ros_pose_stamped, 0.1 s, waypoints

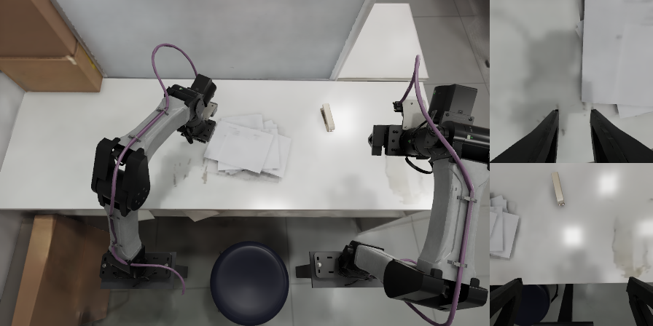R 276 -356 310, 44 0 -90, -2 -100 -2, 90. L 386 136 103, 9 -2 -100, -34 -94 -1, 28. Camera -28 8 952, 36 -2 -93, -1 -100 1
right_pose: {position: {x: 0.2756, y: -0.3558, z: 0.3102}, orientation: {x: -0.974, y: 0.012, z: -0.228, w: 0.005}}
right_gripper: {position: 0.0896}
left_pose: {position: {x: 0.3863, y: 0.1356, z: 0.1025}, orientation: {x: 0.984, y: -0.174, z: 0.045, w: 0.002}}
left_gripper: {position: 0.0276}

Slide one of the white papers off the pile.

left_pose: {position: {x: 0.3882, y: 0.1278, z: 0.0951}, orientation: {x: 0.984, y: -0.173, z: 0.040, w: 0.004}}
left_gripper: {position: 0.0264}
